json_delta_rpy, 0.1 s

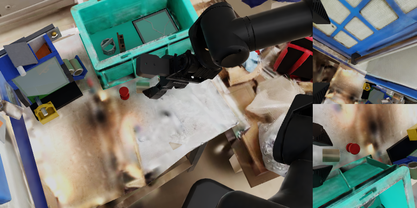R 397 -346 60, 48 9 -87, 46 -87 17, 40. L 265 227 540, 56 -11 -82, -18 -98 1, 108. Camera 178 19 1032, 16 -31 -94, -88 -47 0

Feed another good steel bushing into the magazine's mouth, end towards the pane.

{"right": {"position": {"x": 3.3, "y": 1.2, "z": -4.3}}}
